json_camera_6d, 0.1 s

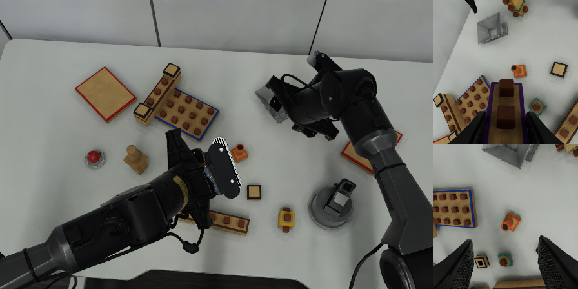R 132 -57 822, -25 9 96, 77 62 14, 52. L -16 37 723, 36 -22 91, 31 94 11, 31. Camera 943, 0 -40 -92
{"right": {"position": [0.132, -0.057, 0.822], "rotation": [0.581, -0.782, 0.227, 0.775, 0.616, 0.141], "gripper": 0.052}, "left": {"position": [-0.016, 0.037, 0.723], "rotation": [0.879, -0.246, -0.408, 0.314, 0.943, 0.108], "gripper": 0.031}}

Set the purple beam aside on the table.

{"right": {"position": [0.107, -0.041, 0.791], "rotation": [0.645, -0.702, 0.302, 0.687, 0.705, 0.174], "gripper": 0.051}, "left": {"position": [-0.016, 0.037, 0.723], "rotation": [0.879, -0.245, -0.409, 0.313, 0.944, 0.108], "gripper": 0.000}}
